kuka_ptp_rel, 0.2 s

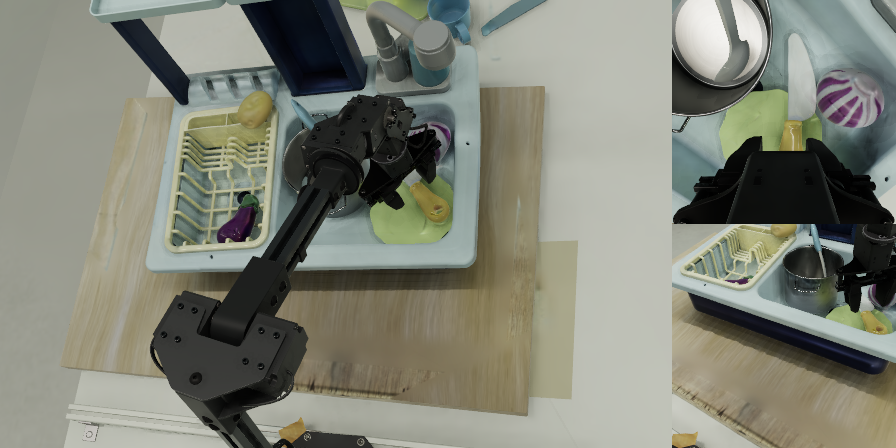R joints -13 15 7 1 66 -58, 340 -80 82, 4 -1 -100, 69 -72 3, 34. Camera -2 -252 814, 35 30 -88, 11 -95 -28

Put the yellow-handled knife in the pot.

PTP_REL {A1 -0.42, A2 0.31, A3 -0.20, A4 -0.31, A5 0.15, A6 -0.16}
GRIP(35.4)
